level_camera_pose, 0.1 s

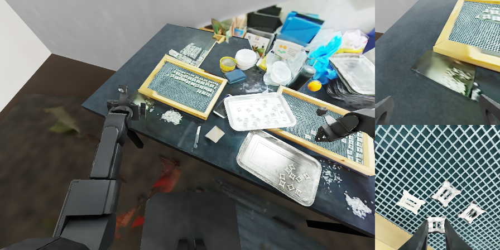R 593 582 261, 0 100 0, 96 0 26, 19. L -249 505 394, -8 52 85, 99 14 0, 99. Base. Camera 603, 0 87 49, 100 0 0
R648645315500600500596500526019 L438626348492552585599514500099 B500500500

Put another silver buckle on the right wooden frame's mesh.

R648645315500600500596500526030 L438626348492552585599514501099
